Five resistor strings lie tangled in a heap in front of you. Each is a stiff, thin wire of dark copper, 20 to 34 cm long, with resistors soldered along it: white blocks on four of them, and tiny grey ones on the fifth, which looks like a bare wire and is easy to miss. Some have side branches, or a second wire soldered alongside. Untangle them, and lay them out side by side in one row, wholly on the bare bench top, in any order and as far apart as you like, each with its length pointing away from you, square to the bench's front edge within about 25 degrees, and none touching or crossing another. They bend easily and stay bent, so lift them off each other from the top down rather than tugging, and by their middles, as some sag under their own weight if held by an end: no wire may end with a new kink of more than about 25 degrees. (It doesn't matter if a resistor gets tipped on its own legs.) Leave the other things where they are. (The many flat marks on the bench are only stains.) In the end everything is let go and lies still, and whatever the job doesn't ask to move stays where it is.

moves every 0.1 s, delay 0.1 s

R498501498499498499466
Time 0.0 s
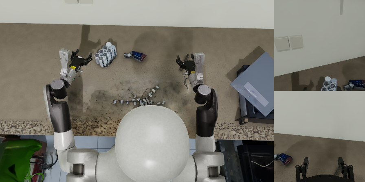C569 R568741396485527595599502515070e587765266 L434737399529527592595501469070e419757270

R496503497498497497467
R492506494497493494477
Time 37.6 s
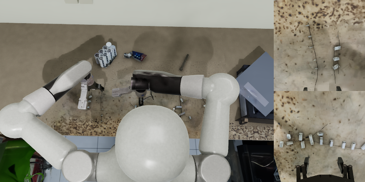C569 R509778343503600502500498600068e576682322 L444778361505600504401504509069e396688299

hold
hold
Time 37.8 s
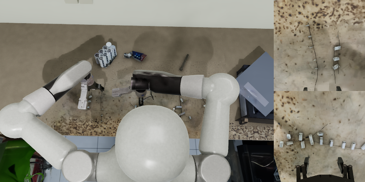C569 R509778343503600502500498600068e576682322 L444778361505600504401504509069e396688299

done
